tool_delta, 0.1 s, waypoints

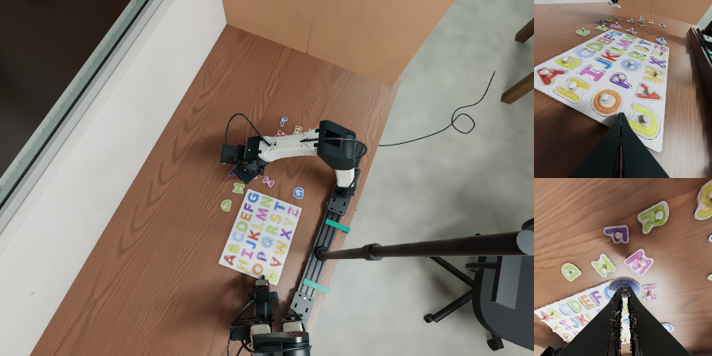R -66 1031 324, -15 99 3, 70 8 71, 8. L -8 1097 -47, 1 47 88, 99 -13 6, 0. Camera 1115, 0 96 29, 100 0 0

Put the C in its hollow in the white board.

R479474506499496461492 L479500499500486498500
